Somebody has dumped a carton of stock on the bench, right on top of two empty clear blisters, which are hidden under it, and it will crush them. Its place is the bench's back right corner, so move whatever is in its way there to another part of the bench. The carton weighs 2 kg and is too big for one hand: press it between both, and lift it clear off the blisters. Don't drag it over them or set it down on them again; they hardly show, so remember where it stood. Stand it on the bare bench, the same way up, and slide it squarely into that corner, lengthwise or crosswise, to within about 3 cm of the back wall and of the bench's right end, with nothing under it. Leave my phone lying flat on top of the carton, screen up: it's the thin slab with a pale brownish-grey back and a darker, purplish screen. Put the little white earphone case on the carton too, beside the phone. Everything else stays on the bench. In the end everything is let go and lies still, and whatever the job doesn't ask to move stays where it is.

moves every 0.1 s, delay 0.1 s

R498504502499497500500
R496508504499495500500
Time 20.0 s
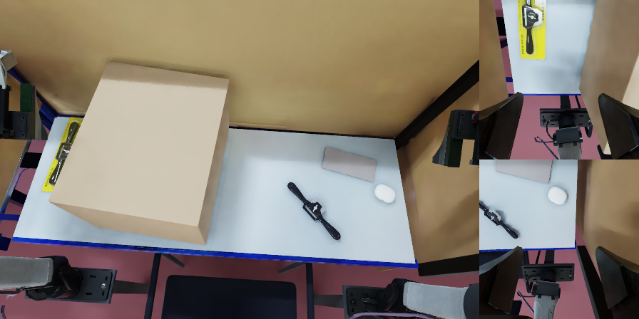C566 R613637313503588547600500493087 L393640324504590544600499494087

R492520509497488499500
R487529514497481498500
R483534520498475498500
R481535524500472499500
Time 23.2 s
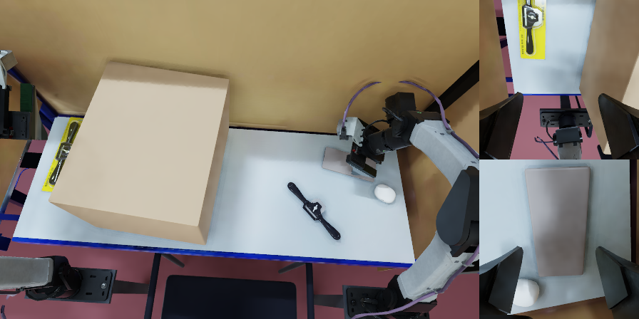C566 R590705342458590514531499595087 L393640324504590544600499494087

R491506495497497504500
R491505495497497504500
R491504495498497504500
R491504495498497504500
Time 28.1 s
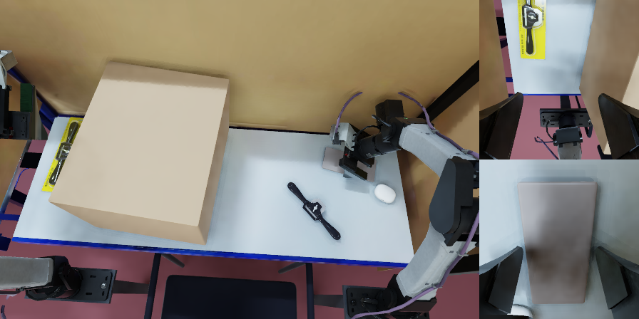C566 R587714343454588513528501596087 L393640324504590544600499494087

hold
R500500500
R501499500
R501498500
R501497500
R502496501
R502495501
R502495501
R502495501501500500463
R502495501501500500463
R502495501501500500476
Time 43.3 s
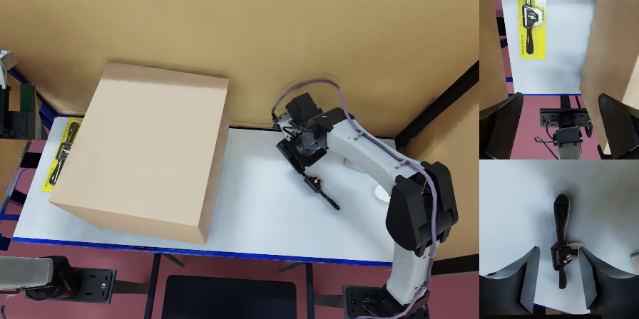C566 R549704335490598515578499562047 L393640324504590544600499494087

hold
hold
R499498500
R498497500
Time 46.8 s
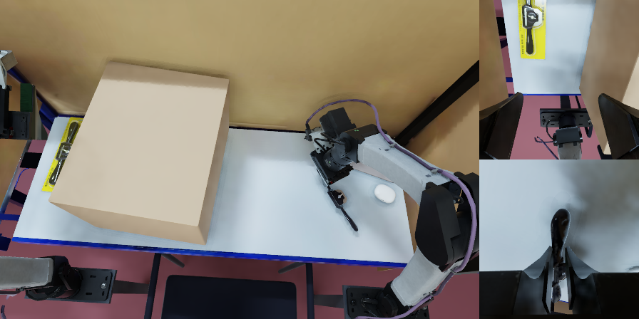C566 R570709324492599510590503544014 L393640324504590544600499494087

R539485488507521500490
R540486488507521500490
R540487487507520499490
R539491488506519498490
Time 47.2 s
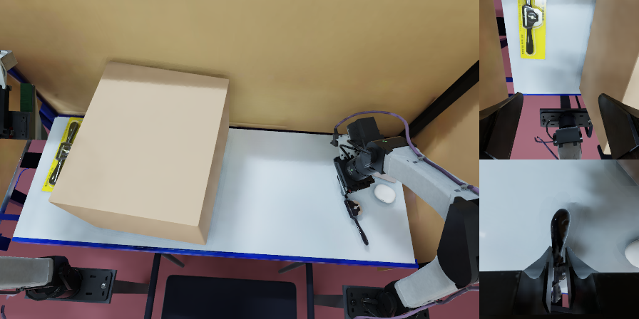C566 R582708318493599512596503526014 L393640324504590544600499494087

R534494489506517498490
R529495492506515498490
R521499495506512497490
R515501499506509497490
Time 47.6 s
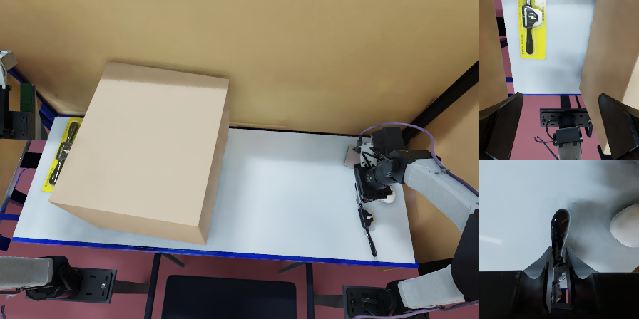C566 R592709312495599513599504511014 L393640324504590544600499494087

R511503501506507497490
R508499503506505497490
R507499504506505497490
R505500505505504497490
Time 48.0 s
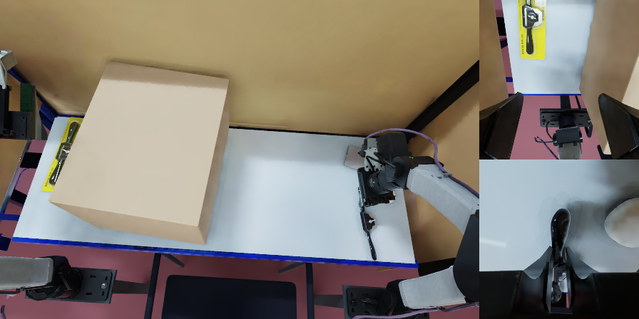C566 R594712311495599514600503508014 L393640324504590544600499494087

R505502504505504497490
R505503503504504497490
R505503502503504497490
R505505502503504497490
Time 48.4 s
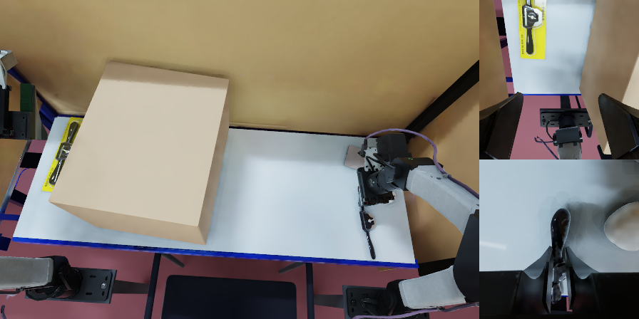C566 R594713311496599515600503507014 L393640324504590544600499494087

R505507502503504497490
R505507502503503497490
R505506502503503497490
R505506502503503497490
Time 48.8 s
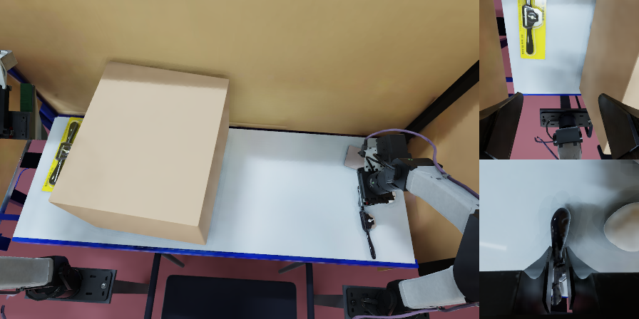C566 R594713311496599516600503507014 L393640324504590544600499494087

R505506502503503498490
R505506502503503497490
R505505502503503497490
R505505502503503497490
R505505502503503498490
R505501502503503498490 L501501501501500498500
R505496502503503497490 L502502502502499497500
R505497502503503497533 L507504504505499493500
R505497502503503497533 L512506507508499488500
R505491502503503498527 L516504509512499484500
R505485502503503498500 L517500512515499482500
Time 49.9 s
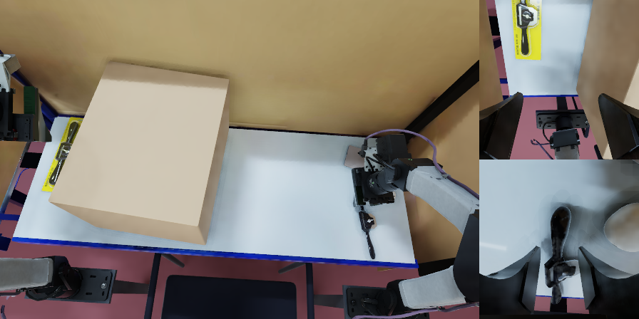C566 R594713311496599516600503507045 L394644324508590544600494495087

R503471502503502498500 L516497515516498481500
R501458504505501498500 L515496517516497480500
R494456506508496500540 L512495518516497479500
R487463506510491502540 L510494518516497479500
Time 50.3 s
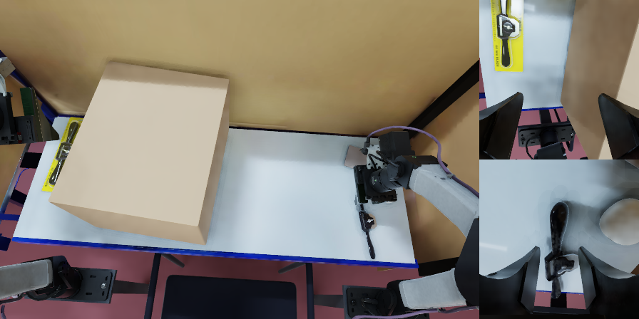C566 R595708313496598518600503506054 L397646326520583552598478498087

R480476503511485504526 L508491519516497479500
R473483503512480506500 L508489519516497480500
R468486505514477507500 L508488518517497480500
R467488506516476508500 L507488516517497480500
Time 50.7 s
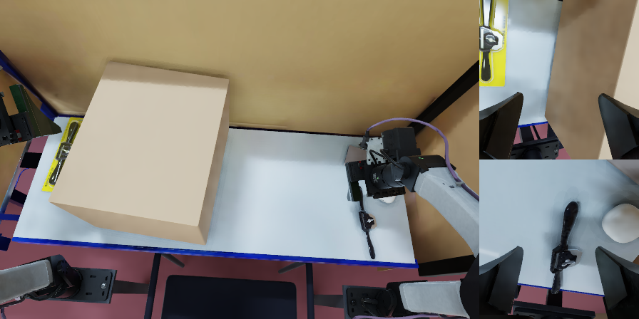C566 R590702314490596525598505519087 L397648330530573561592461501087

R465488510518476509500 L506487514517497480500
R465487512519476509500 L506486515518498480500
R464485514521475510500 L508487514518499480500
R463484515521475510500 L509487513519500481500
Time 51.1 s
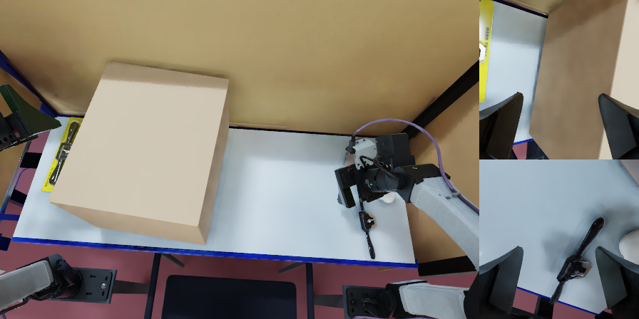C566 R582702315477592531591509540087 L397649333538561570583445503087

R463483514522475510500 L511487512519501481500
R462482514522475510500 L512486511520501482500
R461482513522475511500 L514486511520503483500
R461481514523475511500 L515485510520503483500
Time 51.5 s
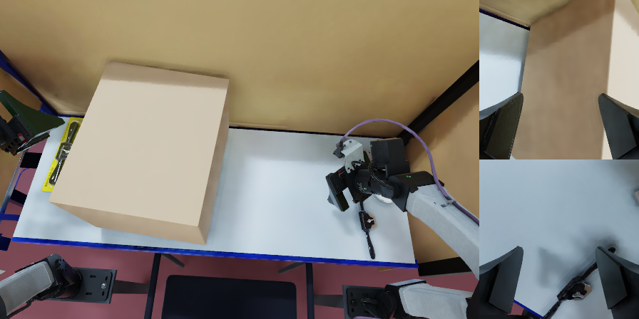C566 R574701317462585537579509560087 L400652335545546577572430499087

R461480513523475512500 L514483510519504484500
R460479513523475512500 L514482508519505485500
R460478513524474512500 L514480506518507485500
R459479511524474512500 L515479503517508486500
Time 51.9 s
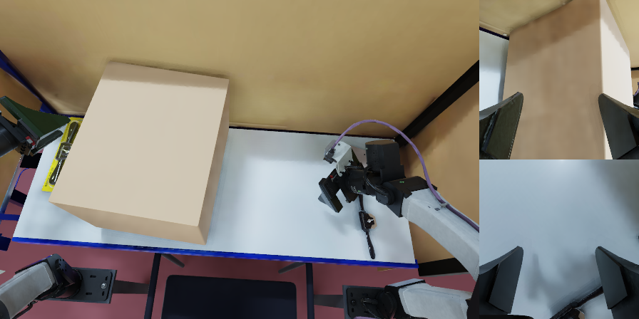C566 R565700319447576539564505577087 L403654338551529581558419492087

R459481509523474512500 L516478501516510486500
R460483508522474511500 L517479499514512486500
R460485507521474511500 L517483496512514487500
R460485505521475512500 L517487494509515487500
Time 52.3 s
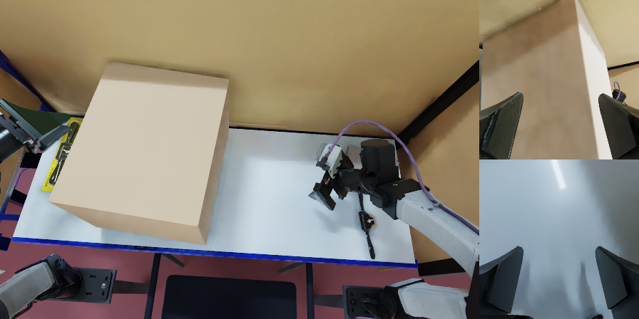C566 R556697322433564537545496589087 L406651339558512580545413481087

R460484503522475512500 L517489490507516488500
R460483502522474512500 L517491488506516490500
R460482501523474513500 L516493486505516492500
R461482501523474513500 L515495485504515493500
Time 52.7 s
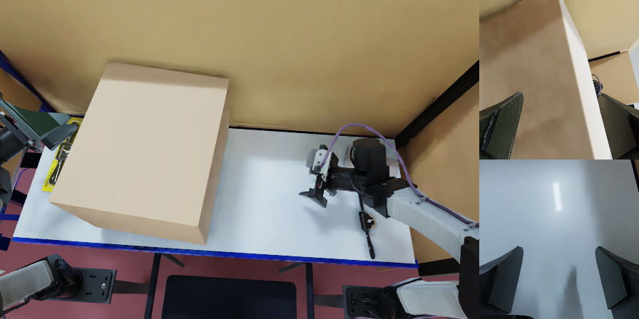C566 R547697323421554529525485596087 L409650338568501574530408474087

R460480500523474513500 L514497484503514495500
R460479499523474513500 L513499484502513496500
R460477500524475514500 L512499485501511498500
R459474503525475515500 L510501487501510498500
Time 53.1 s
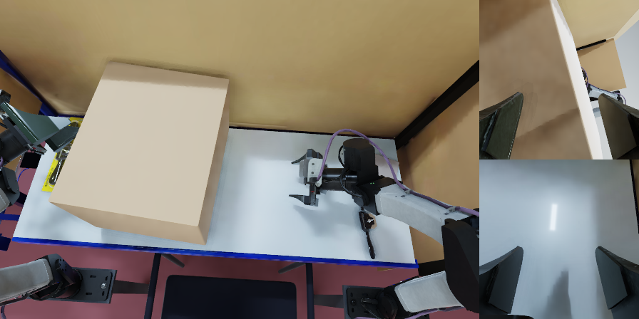C566 R539698322412544517506474596087 L411649336575496566521407470087

R459471504526475516500 L509502489500508499500
R458470503526475516500 L507504491500506499500
R459471501526475516500 L506503492500504500500
R460473499526476516500 L505504494500503500500
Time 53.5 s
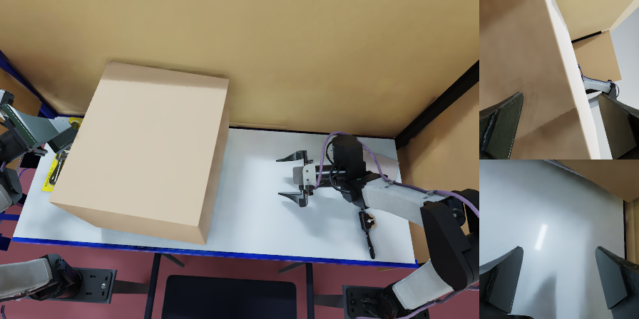C566 R529697324406533504490458590087 L413649334578494562518407468087

R460475497525476516500 L504504495499503500500
R461476496524476516500 L504504496
R461476495524476516500 L504504496
R462477494524477517500 L504504496
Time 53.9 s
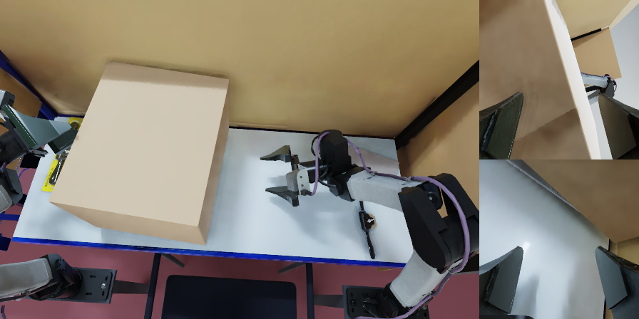C566 R520695324403523490478441578087 L413649333579494561518407468087

R462479491524477517500 L504504496
R463481489523477518500 L503504497
R464481488522478518500 L503504497
R466480488522479518500 L503504497
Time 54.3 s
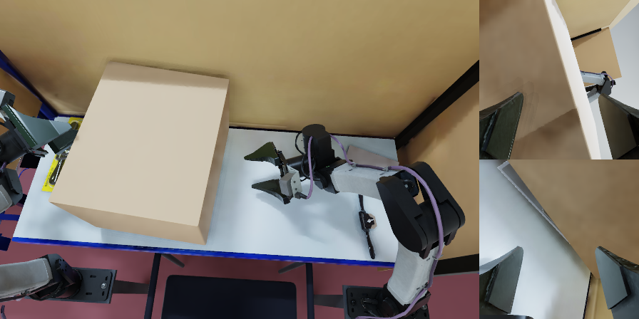C566 R510694324404514474472425560087 L413649333579494561518407468087

R470475487521481517500 L503504497
R474469487520483517500 L503504497
R479462487517486515500 L503504497
R482460487514489513500 L502503497
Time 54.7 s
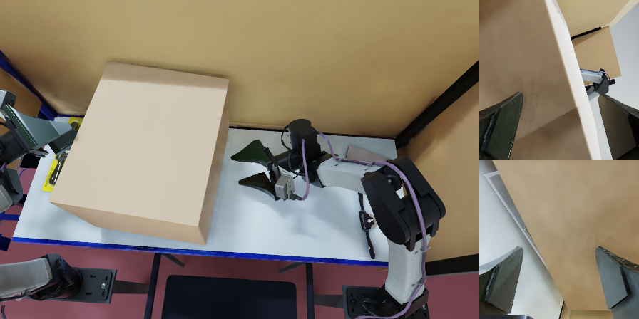C566 R502689323408508462476412541087 L413649333580495560518407468087

R487467489511492510500 L501502498
R488465490511493509500
R488462491510493508500
R488459491511494508500
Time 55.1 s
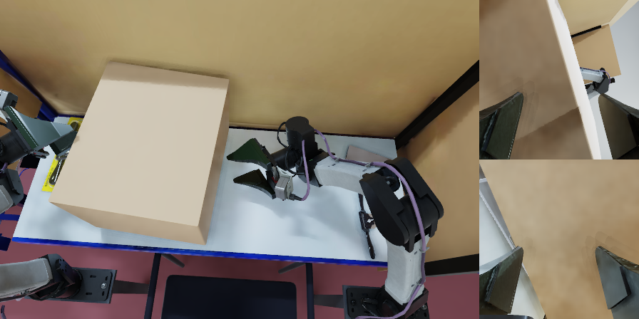C566 R499684322410505457480408532087 L414650332580495559518407468087

R490460490509494508500
R492463488508495507500
R493462489508495507500
R493462490508495506500
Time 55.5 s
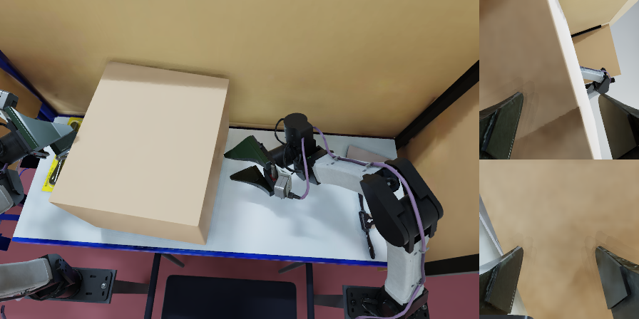C566 R498681322411504455482405527087 L414650332580495559517407468087

R493461490508495506500
R493461490508496506500
R494468490506496505500
R494476489503496503500
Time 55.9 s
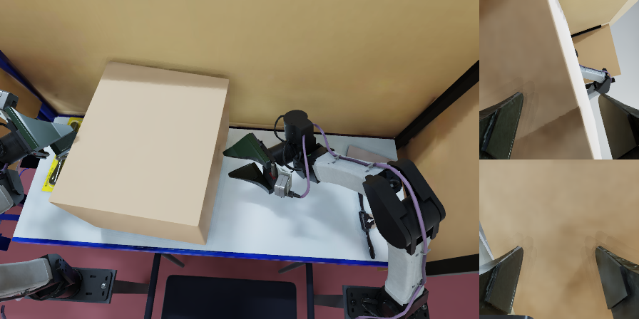C566 R497678322411504455484404523087 L414650332580495559517407468087

R494478490503496503500
R494478490503497503500
R495478491503497503500
R495478491503497503500
R495479491504497503500
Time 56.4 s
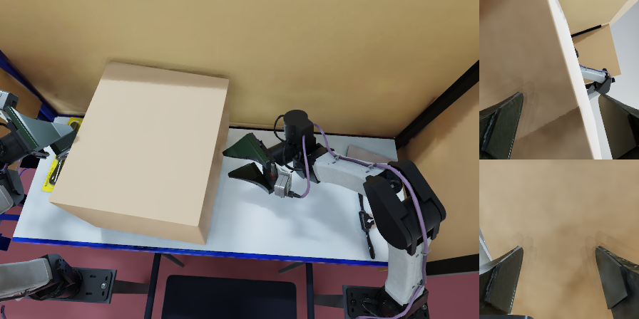C566 R497677322411504454484404523087 L414650332580495559517407468087

R495479491504497503500
R495479491504497503500
R495479491503497503500
R495479491503497503500
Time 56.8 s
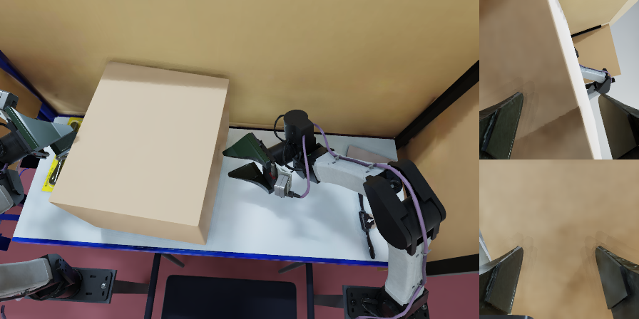C566 R497677322411504454484404523087 L414650332580495559517407468087

R495479491503497503500
R495479491503497503500
R495480490503497503500
R495480490503497503500
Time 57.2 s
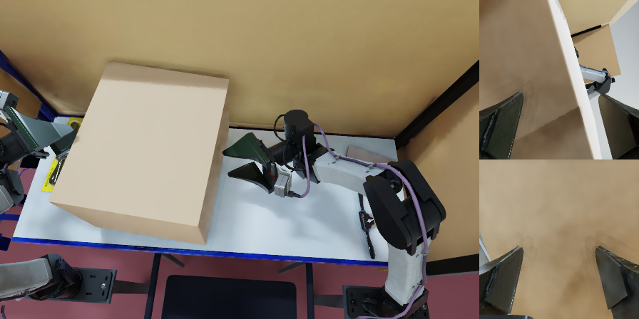C566 R497677322411503454485404523087 L414650332580495559517407468087

R495481490503497503500
R496482490503497502500
R496482490503497502500
R496483490502497502500
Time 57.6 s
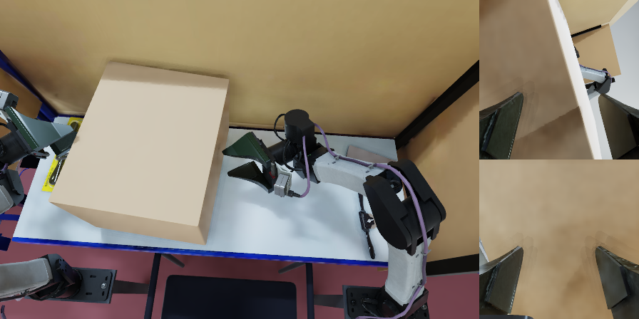C566 R497676322411503454485404522087 L414650332580495559517407468087

R496482490502497502500
R495481490503497502500
R495481490503497503500
R495481490503497502500
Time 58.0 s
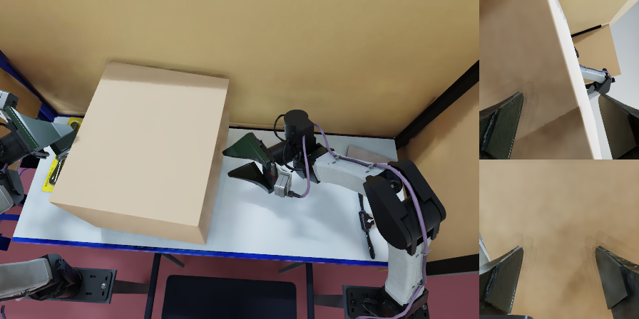C566 R497677322411504454485404522087 L414650332580495559517407468087

R495480490503497503500
R495480490503497503500
R495480491503497503500
R496480490503497503500
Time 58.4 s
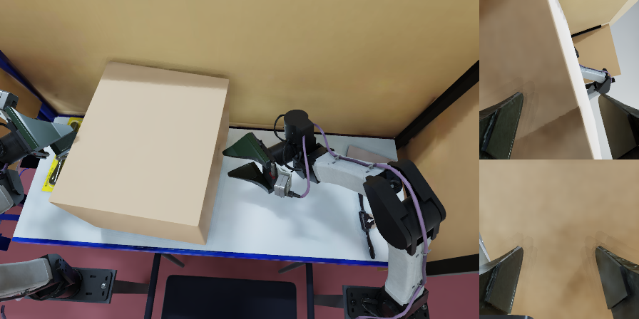C566 R497677322411503454485404522087 L414650332580495559517407468087

R496482490502497502500
R496482490502497502500
R496482490502497502500
R497483492502497502500
R497484493502497502500
R498485494502498502500
